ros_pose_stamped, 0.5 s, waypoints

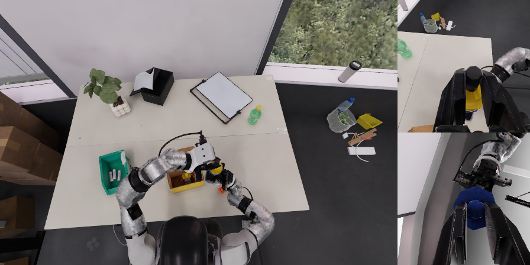R 256 -94 298, 14 51 85, -97 24 2, 17. L 256 -95 383, 10 -83 -55, -99 -13 1, 15. Camera 69 -32 1002, 43 -1 -90, -2 -100 0
right_pose: {position: {x: 0.2563, y: -0.0938, z: 0.2975}, orientation: {x: -0.162, y: 0.222, z: 0.597, w: 0.754}}
right_gripper: {position: 0.0174}
left_pose: {position: {x: 0.2561, y: -0.0954, z: 0.3833}, orientation: {x: 0.665, y: -0.579, z: 0.351, w: 0.316}}
left_gripper: {position: 0.0148}

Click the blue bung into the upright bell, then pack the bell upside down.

right_pose: {position: {x: 0.2567, y: -0.0940, z: 0.3196}, orientation: {x: -0.161, y: 0.223, z: 0.597, w: 0.754}}
right_gripper: {position: 0.0000}
left_pose: {position: {x: 0.2562, y: -0.0954, z: 0.3840}, orientation: {x: 0.664, y: -0.579, z: 0.353, w: 0.315}}
left_gripper: {position: 0.0000}
